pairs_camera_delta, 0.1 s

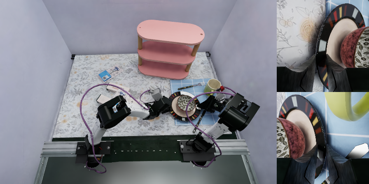R 410 90 1024, -50 -27 83, 75 35 56, 17. L 202 94 1023, 49 -28 83, 74 -36 -56, 18. Camera 957, -2 -51 -86

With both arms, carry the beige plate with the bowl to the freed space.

R: position x=-2 y=-5 z=-9 rotation rx=+0.2 ry=-0.3 rz=+0.1 grip=-15 | L: position x=-1 y=-5 z=-10 grip=-13
